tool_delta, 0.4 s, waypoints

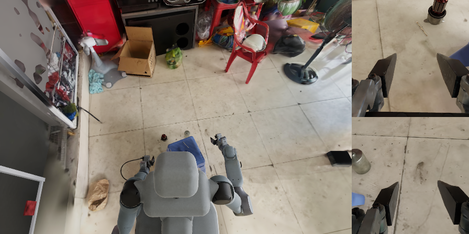R 316 1436 605, -20 68 70, 96 0 28, 50. L -233 1444 432, 7 67 74, 100 -4 -5, 50. Camera 1639, -1 87 49, 100 1 0

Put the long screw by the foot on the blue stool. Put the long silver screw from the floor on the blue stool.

R358477443501461505485 L503481633508474471485
